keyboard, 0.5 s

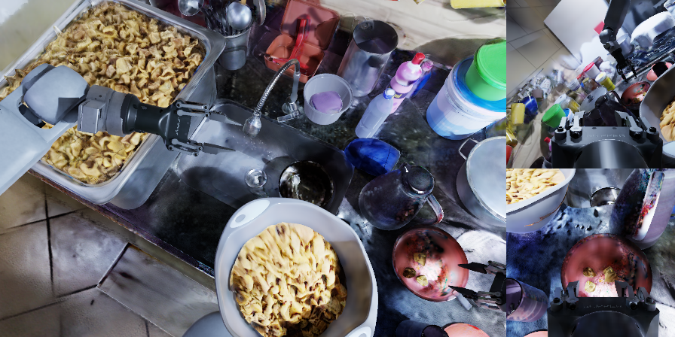R 483 791 61, -44 85 30, 60 3 80, 56. L -33 523 283, 96 25 -10, -24 64 -73, 49. Camera 926, 1 92 39, 100 -1 0

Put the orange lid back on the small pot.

R> d55 f6 s134 i1 q2 z15
